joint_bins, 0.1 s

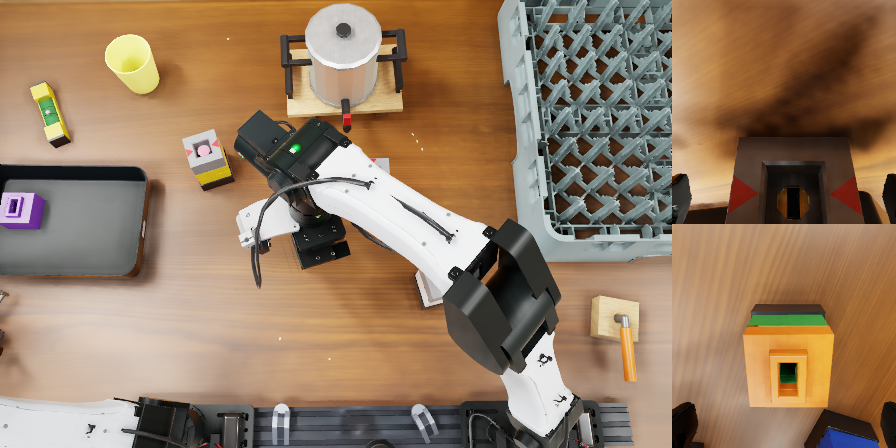R joints 47 123 106 -72 -1 -62, 278 62 107, -2 3 -100, 95 31 -1, 91. L joints 82 124 84 -62 27 -66, 136 583 31, 42 -25 -87, 51 86 0, 92. Camera 33 24 898, 30 0 -95, -1 -100 -1

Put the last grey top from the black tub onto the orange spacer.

128 128 128 128 128 128 249 128 128 127 129 128 128 254
